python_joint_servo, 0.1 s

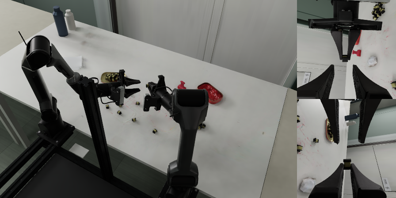R joints 29 102 -35 -37 -56 -62, 320 -2 152, 51 84 -19, 26 5 96, 13. L joints -47 90 -17 -5 -59 76, 278 46 163, 76 -63 -17, -26 -5 -96, 34. Camera -400 -388 925, 60 33 -72, 49 -87 0
right.servo_j([0.503, 1.788, -0.615, -0.650, -0.979, -1.081])
right.gripper.move(0.013)
left.servo_j([-0.824, 1.573, -0.300, -0.092, -1.033, 1.331])
left.gripper.move(0.034)

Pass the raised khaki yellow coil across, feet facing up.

right.servo_j([0.500, 1.786, -0.614, -0.647, -0.978, -1.082])
right.gripper.move(0.006)
left.servo_j([-0.843, 1.637, -0.333, -0.119, -1.083, 1.340])
